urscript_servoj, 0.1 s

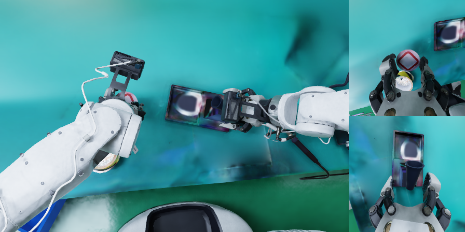R joints 9 -53 -51 -97 -24 0 -1, 413 -82 49, 30 62 -73, 95 -25 18, 80. L joints 43 -41 -25 -110 35 33 -55, 434 177 98, 47 -13 -87, -37 -93 -6, 59. Camera 181 174 867, 26 -14 -95, -11 -99 11
servoj([0.1595, -0.9184, -0.8868, -1.6881, -0.4104, 0.0072, -0.0129]) # right
rq_move(84) # right
servoj([0.7580, -0.7173, -0.4364, -1.9123, 0.6026, 0.5682, -0.9644]) # left
rq_move(130) # left

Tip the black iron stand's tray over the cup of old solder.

servoj([0.2037, -0.8698, -0.9071, -1.7394, -0.4268, -0.0049, -0.0072]) # right
rq_move(82) # right
servoj([0.7025, -0.7569, -0.4030, -1.8583, 0.6040, 0.4067, -1.0021]) # left
rq_move(153) # left
